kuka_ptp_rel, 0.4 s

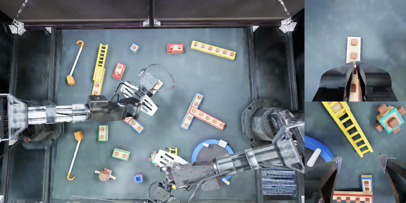R joints 19 14 8 -1 68 -37, -132 -84 83, 1 -2 -100, 54 84 -1, 59. L joints 7 14 20 39 35 -75, 127 11 71, 41 -38 -83, -63 -78 4, 0. Camera 0 -7 853, 11 1 -99, 0 -100 -1

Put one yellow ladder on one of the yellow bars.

R: PTP_REL {A1 4.99, A2 4.15, A3 -4.46, A4 -0.03, A5 0.17, A6 -9.29}
R: GRIP(59.9)
